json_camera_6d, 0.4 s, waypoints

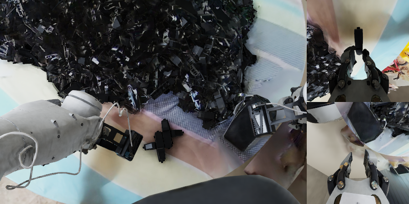R 318 32 804, 0 26 96, -16 -95 26, 35. L -153 98 916, 0 26 97, -41 88 -24, 18. Camera 968, 0 -26 -97
{"right": {"position": [0.318, 0.032, 0.804], "rotation": [-0.987, 0.154, -0.041, -0.159, -0.952, 0.261], "gripper": 0.035}, "left": {"position": [-0.153, 0.098, 0.916], "rotation": [0.913, 0.393, -0.109, -0.408, 0.881, -0.238], "gripper": 0.018}}

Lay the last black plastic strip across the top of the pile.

{"right": {"position": [0.318, 0.032, 0.804], "rotation": [-0.987, 0.153, -0.042, -0.158, -0.952, 0.260], "gripper": 0.036}, "left": {"position": [-0.055, 0.097, 0.916], "rotation": [0.976, 0.212, -0.057, -0.220, 0.943, -0.252], "gripper": 0.000}}
